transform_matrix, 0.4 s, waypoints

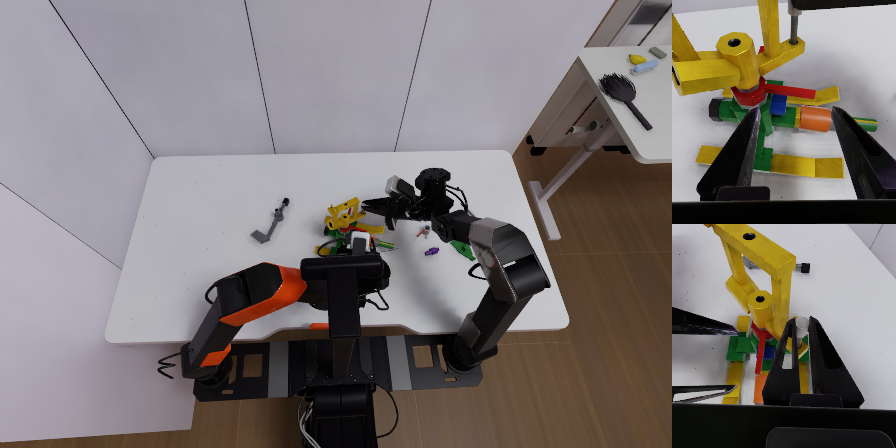R 337 -86 151, 31 89 -33, 95 -33 1, 10. L 267 -66 98, 91 -17 -37, -18 -98 0, 59. Camera -144 24 921, 49 -3 -87, -5 -100 1
right matrix: 0.102 0.945 0.310 0.337 0.311 -0.327 0.892 -0.086 0.945 0.006 -0.328 0.151; gripper: 0.010
left matrix: 0.364 -0.180 0.914 0.267 -0.064 -0.984 -0.168 -0.066 0.929 0.003 -0.369 0.098; gripper: 0.059

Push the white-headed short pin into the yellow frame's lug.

right matrix: 0.102 0.945 0.311 0.337 0.312 -0.328 0.892 -0.086 0.945 0.006 -0.328 0.138; gripper: 0.006
left matrix: 0.364 -0.181 0.914 0.267 -0.064 -0.983 -0.170 -0.066 0.929 0.003 -0.369 0.098; gripper: 0.060
